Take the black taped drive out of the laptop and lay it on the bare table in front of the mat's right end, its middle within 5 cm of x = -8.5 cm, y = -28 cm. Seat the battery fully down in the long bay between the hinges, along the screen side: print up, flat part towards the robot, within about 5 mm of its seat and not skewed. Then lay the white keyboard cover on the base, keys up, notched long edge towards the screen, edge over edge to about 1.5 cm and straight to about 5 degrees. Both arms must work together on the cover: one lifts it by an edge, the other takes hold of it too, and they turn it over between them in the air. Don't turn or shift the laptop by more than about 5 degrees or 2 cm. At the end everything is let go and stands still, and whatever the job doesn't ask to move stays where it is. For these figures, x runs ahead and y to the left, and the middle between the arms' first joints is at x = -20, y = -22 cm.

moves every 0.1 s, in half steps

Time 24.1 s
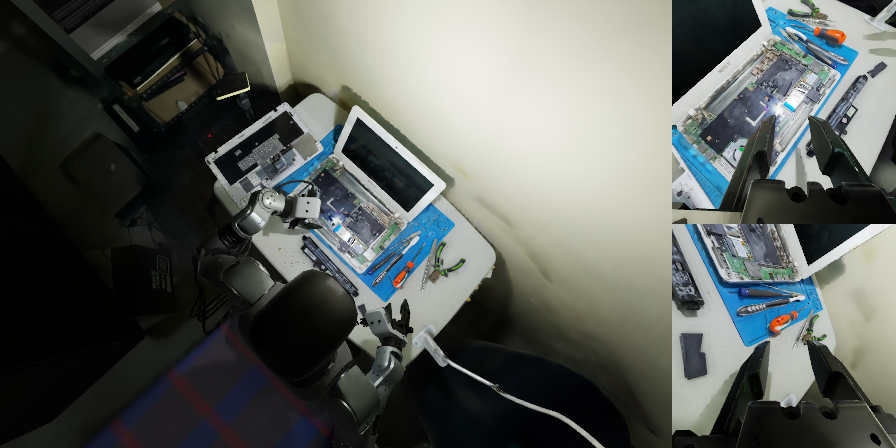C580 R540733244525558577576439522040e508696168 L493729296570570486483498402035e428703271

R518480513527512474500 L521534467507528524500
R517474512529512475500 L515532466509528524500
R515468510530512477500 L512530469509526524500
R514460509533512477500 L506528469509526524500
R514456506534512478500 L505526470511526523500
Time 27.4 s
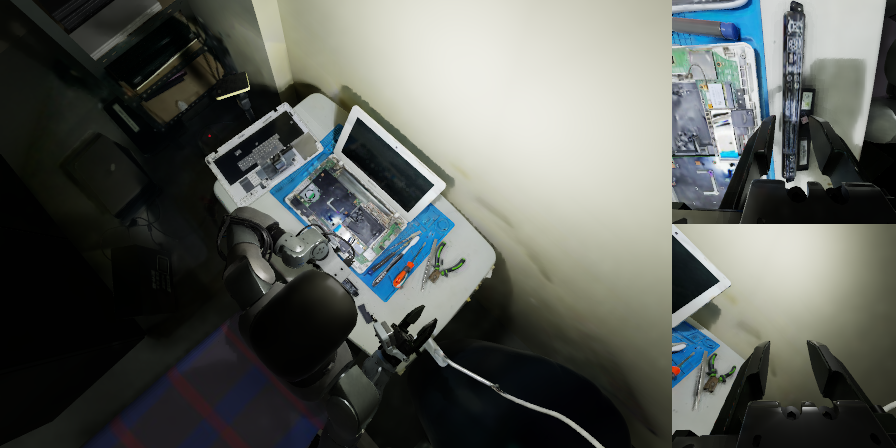C580 R553701240562474574538427443040e499698170 L498747268520595477426499432035e449701289

L504532493
L503528494
L500518497
L499510499
L497504500
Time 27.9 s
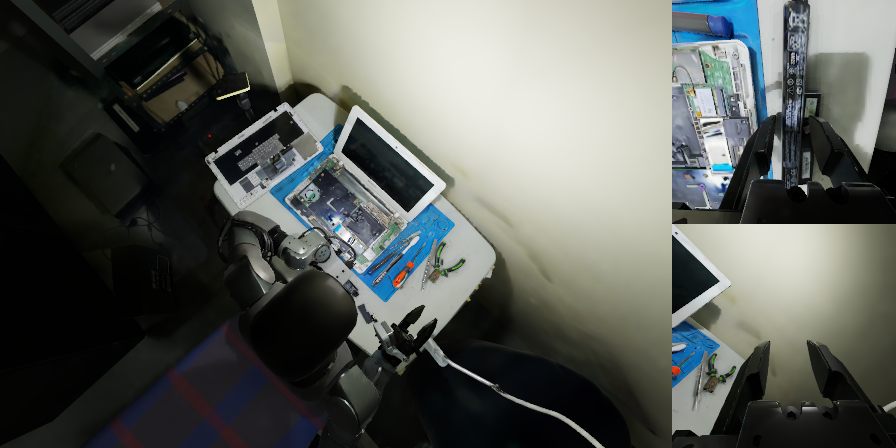C580 R553701240562474574538427443040e499698170 L499750267519595477426499432035e449703288

L497504500
L497504500
L497504500
L497504500
L497504500
L497504500
L497504500
L497504500
L497504500
L497504500
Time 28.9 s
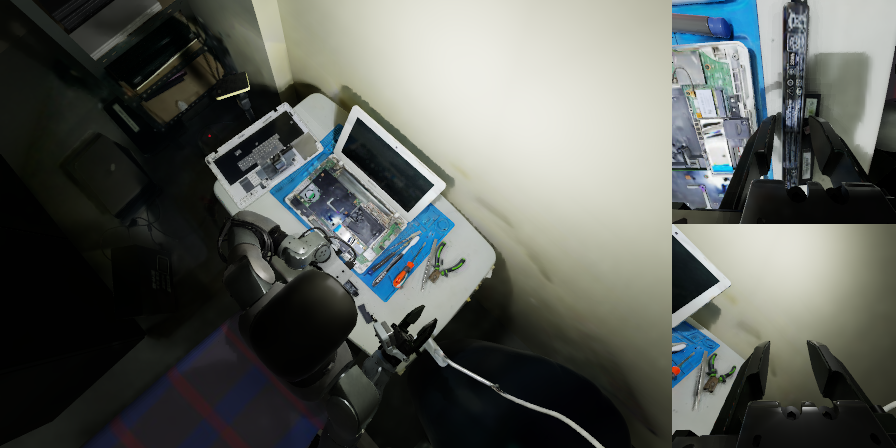C580 R553701240562474574538427443040e499698170 L499750267520595477426499433035e449703288

L497504500500498503465
L497504500500498503465
L494504500500498503478
L496504498500498503479
L496504498500498503479
L494504500500498503479
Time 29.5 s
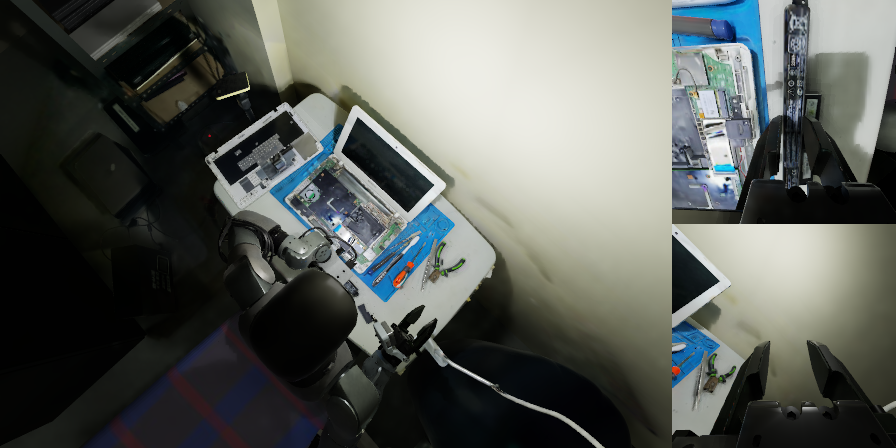C580 R553701240562474574538427443040e499698170 L499750267520595477426499433021e450703288

L496504498
L496504498
L496492498
L496480501
L500460506
L513442507
